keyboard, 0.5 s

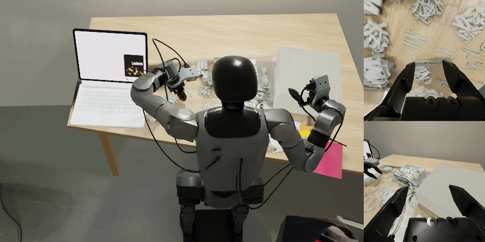R 415 1055 846, -40 28 87, 91 5 40, 82. L -4 1194 918, 25 96 9, 37 -1 -93, 51. Camera 1236, 0 83 55, 100 0 0

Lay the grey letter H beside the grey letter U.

L> d2 f6 w33 e16 x4
